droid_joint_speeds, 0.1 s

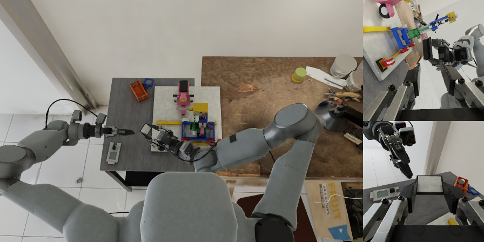R joints -152 -65 76 117 69 22 42, 418 166 172, 55 79 -27, 84 -52 16, 43. L joints -29 -28 113 -72 -111 25 84, 405 230 170, 0 -99 -12, -27 -12 96, 32. Camera -7 4 1229, 40 2 -91, 1 -100 -1

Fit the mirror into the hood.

[0.01, 0.01, 0.00, 0.02, 0.02, -0.01, -0.01, 1.00, 0.00, 0.00, 0.00, 0.00, 0.00, 0.00, 0.00, 0.67]
